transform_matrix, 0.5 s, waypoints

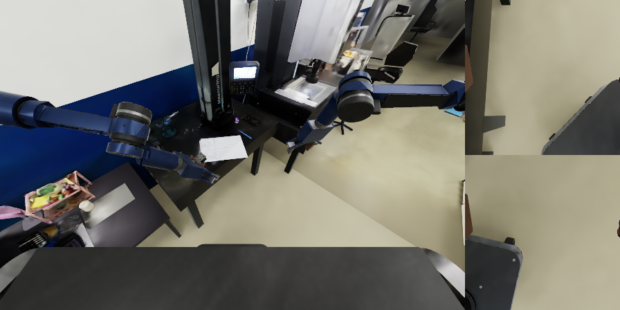R 481 -278 286, 25 5 -97, 21 -98 0, 75. L 380 82 275, 42 -41 -81, -70 -72 0, 75. Base. Camera 22 -2 776, 66 0 -75, 0 -100 0
right matrix: 0.945 0.214 0.247 0.481 0.207 -0.977 0.054 -0.278 0.253 0.000 -0.968 0.286; gripper: 0.075
left matrix: 0.579 -0.699 0.420 0.380 -0.565 -0.715 -0.412 0.082 0.588 0.001 -0.809 0.275; gripper: 0.075
base: 0.000 0.000 0.000

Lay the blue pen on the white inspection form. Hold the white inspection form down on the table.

right matrix: 0.945 0.215 0.247 0.481 0.208 -0.977 0.054 -0.278 0.253 0.000 -0.968 0.286
left matrix: 0.578 -0.698 0.422 0.381 -0.564 -0.716 -0.411 0.083 0.589 0.000 -0.808 0.276
base: 0.021 -0.012 0.037
